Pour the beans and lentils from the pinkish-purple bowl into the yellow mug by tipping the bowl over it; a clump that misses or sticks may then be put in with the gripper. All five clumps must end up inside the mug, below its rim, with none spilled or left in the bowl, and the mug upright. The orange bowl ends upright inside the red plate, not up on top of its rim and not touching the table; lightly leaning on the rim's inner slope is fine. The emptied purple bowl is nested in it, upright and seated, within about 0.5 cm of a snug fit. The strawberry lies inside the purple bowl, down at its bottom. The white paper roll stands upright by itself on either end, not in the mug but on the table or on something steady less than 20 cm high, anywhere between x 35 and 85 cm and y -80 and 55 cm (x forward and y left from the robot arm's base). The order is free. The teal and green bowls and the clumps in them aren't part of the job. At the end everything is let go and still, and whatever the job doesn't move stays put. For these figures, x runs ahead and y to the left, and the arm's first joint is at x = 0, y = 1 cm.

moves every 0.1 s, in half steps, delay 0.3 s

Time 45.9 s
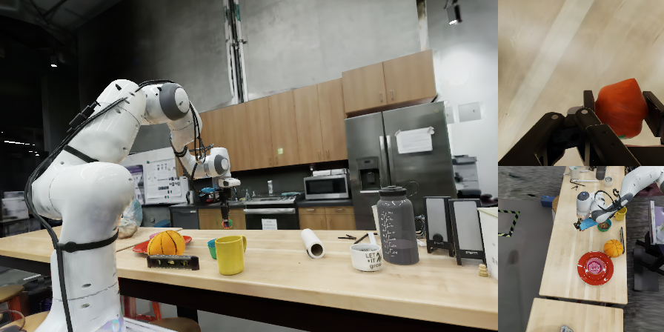C497 R470550538500600499496501600046e436437434

hold
hold
hold
R476498500
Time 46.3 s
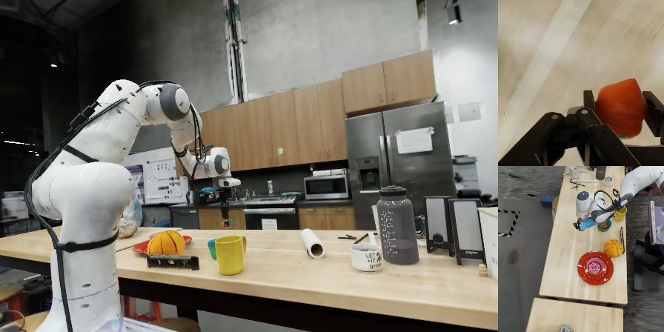C497 R470550539500600499496501600046e436437435

R452496505
R406488511
R367482513
R339470512
R328460506
R328452499498506496490
R335450492498506496490
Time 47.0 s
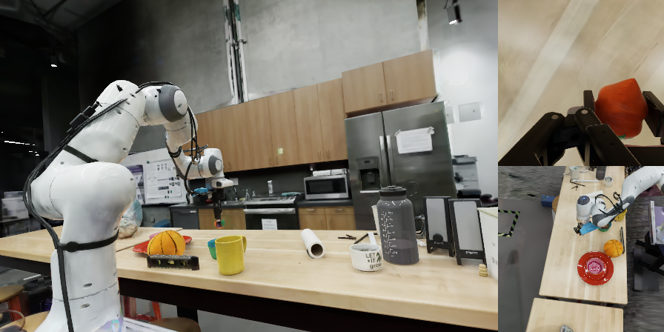C497 R461550542499600500494500600046e434437435

R341450488496506495490
R343454488496506495490
R344462491496506495490
R345470496496506495490
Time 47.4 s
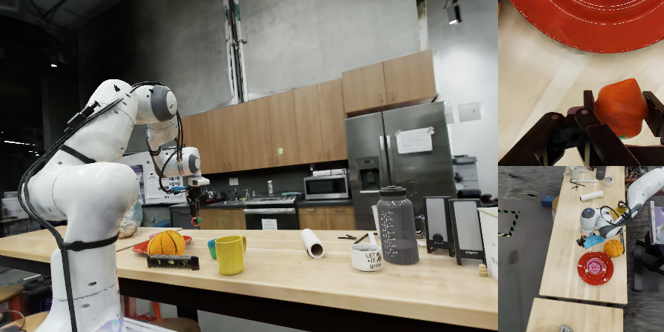C497 R431544548498600501493499600045e424435436

R370512499496506492490
R393552501496506492490
R440592501496506492490
R474618506497508493490
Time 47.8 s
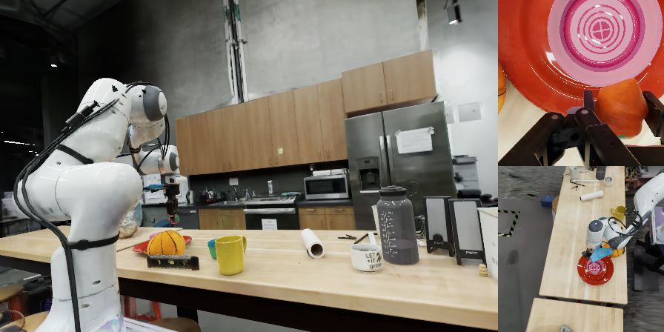C497 R405540549497600501493499600045e417434436

R500610510500508493490
R512590511502506494490
R513566509503506492490
R509548509503504492490
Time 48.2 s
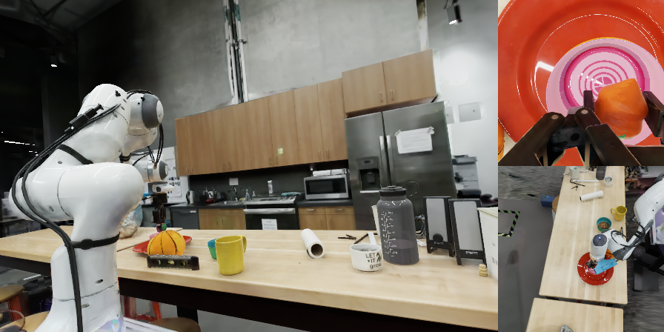C497 R392551548497600499493501600045e413437440

R507526507503504492490
R505514506503504492490
R505514504503504492490
R505514504503504492490
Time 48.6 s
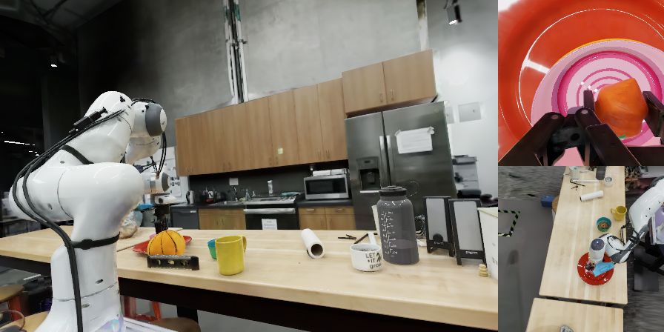C497 R393561549497600498494501600045e413442444

R505514504503504492514
R505514504503504492512
R504514501502502494512
R503510500501502496508
hold
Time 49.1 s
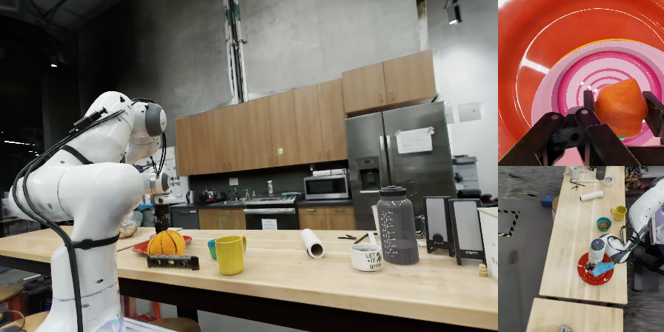C497 R393561549497600499495501600048e413442445

R503490500
R503490500
R502490497
R502490497
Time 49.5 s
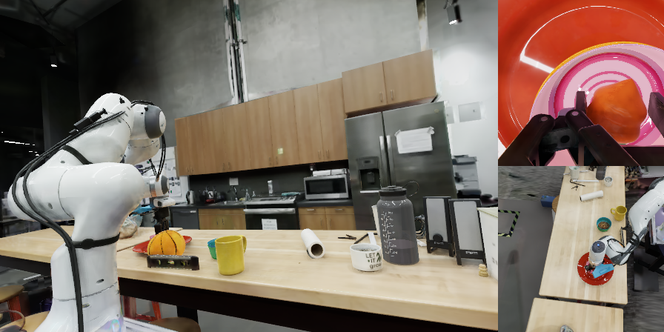C497 R394564550500600500496500600058e412444446

R501490496
R501492496
R501494496
R500498493
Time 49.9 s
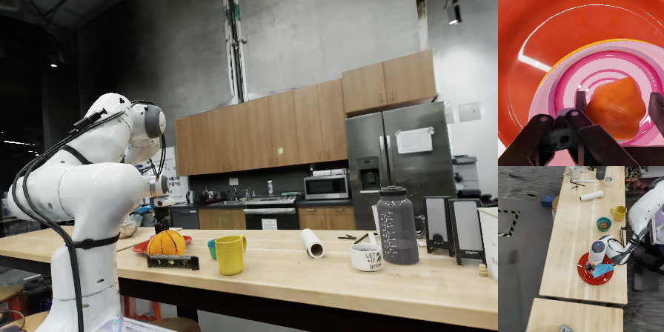C497 R394564550500600500496500600058e412443445

R500500493
R500502493
R500502493
R500502493
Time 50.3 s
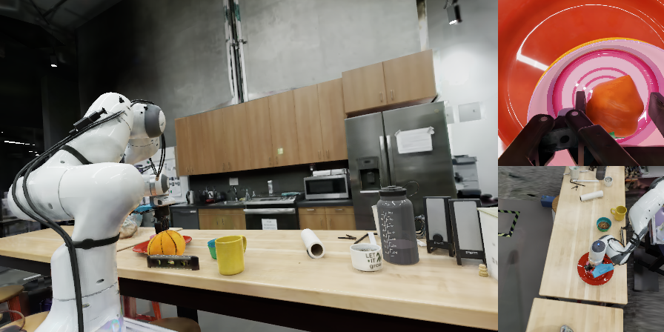C497 R394563550500600501496499600058e412443445

R500502493
R501500496
hold
hold
hold
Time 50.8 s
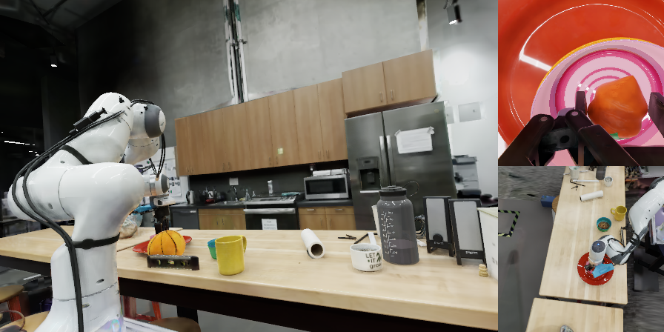C497 R394563550500600500496500600058e412443445

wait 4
R500478500
R498454499
R510410493501496498500
R519372487501490498500
R560376462501476491500
R593396439501462488500
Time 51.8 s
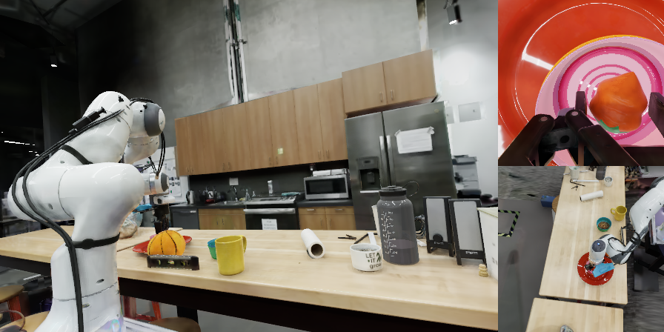C497 R394560549501600500496500600058e412441443

R626438418503456485517
R645470405505454484517
R652490403507454483515
R650498406511454485506
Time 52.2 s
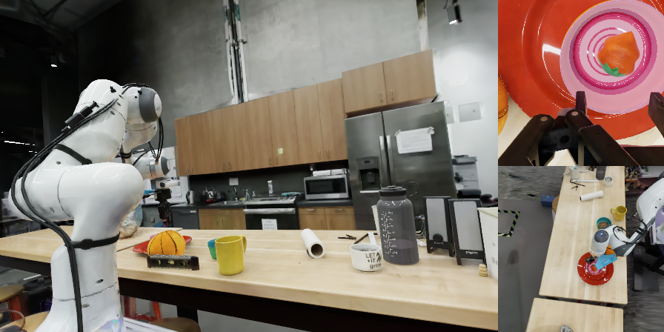C497 R403543546505600501485500599059e413433435

R647500409511456485500
R645500412512456487500
R644500414513456485500
R641498417515456486500
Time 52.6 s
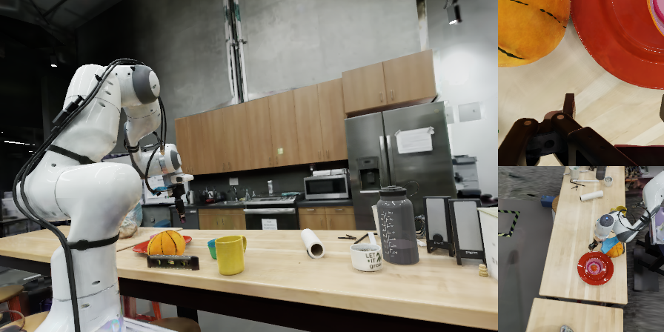C497 R423541534511599502468501595075e417425424

R641498417515456486500
R642496420515456486500
R643496421516454485500
R642496423516454485500
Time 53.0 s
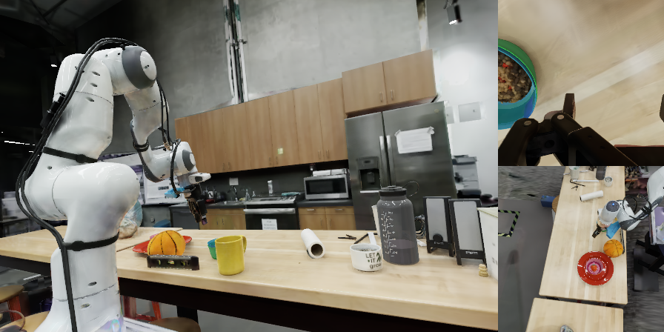C497 R449542518516598510448500586075e420419412

R643496426518452486500
R638496429517454487500
R599492456514466491500
R590490464514468491500
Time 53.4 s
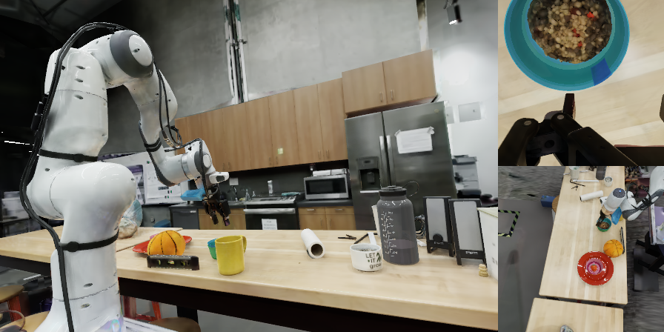C497 R471543505519596518432500573075e422417405

R566488481513472489500
R575488478513470489500
R576490476511474488500
R591492470513472489500
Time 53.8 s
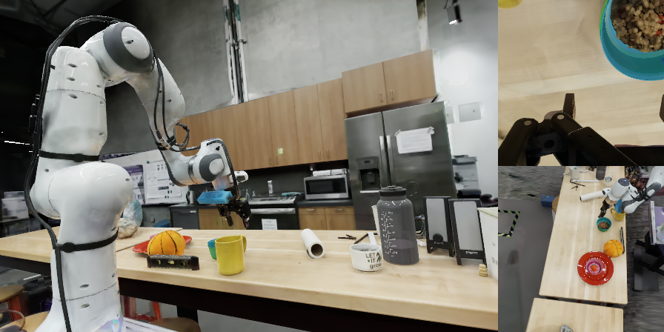C497 R486544495518595526422498562075e425416401

R585492475511476488500
R601494469512472487500
R589494483511476488500
R613496473513470489500
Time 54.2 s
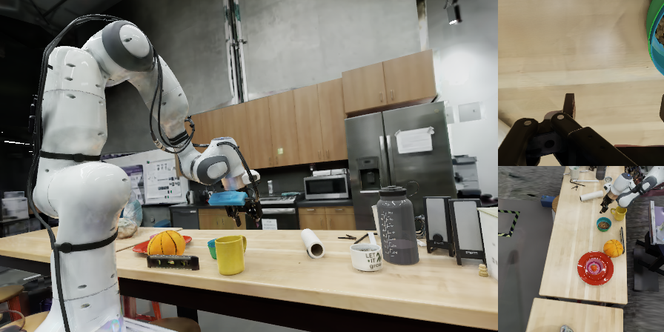C497 R496544488516593533414496551075e426416401

R635500464514464491500
R660500453514460491500
R677502443515460489500
R681502441515462489500
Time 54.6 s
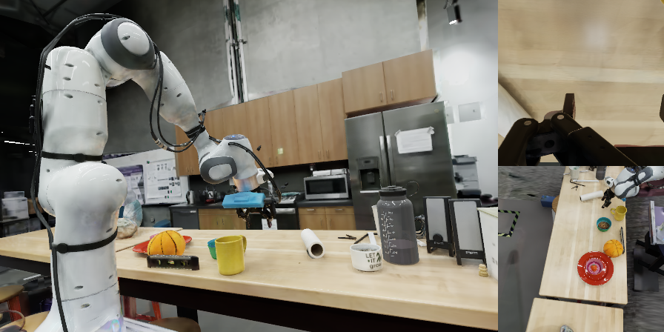C497 R507544480515590540408497540075e429416400

R679504444516462492500
R653506460513468492500
R629510475510476493500
R590512496506484495500
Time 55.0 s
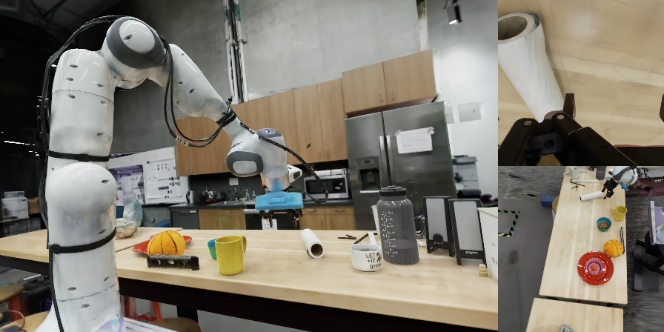C497 R525543470510587548403498524075e436418400

R559512511504490495500
R540510517501494496500
R531506515501496496500
R528504513
